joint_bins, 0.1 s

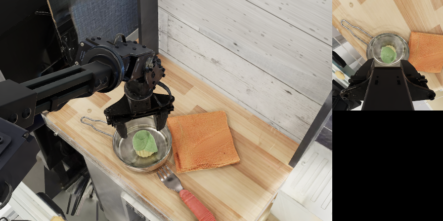R joints 13 0 33 5 54 -47, 256 60 78, -1 0 -100, 82 -57 -1, 48. Camera 36 -178 612, 41 36 -84, 65 -76 0

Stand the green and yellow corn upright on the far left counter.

128 132 132 129 120 127 221
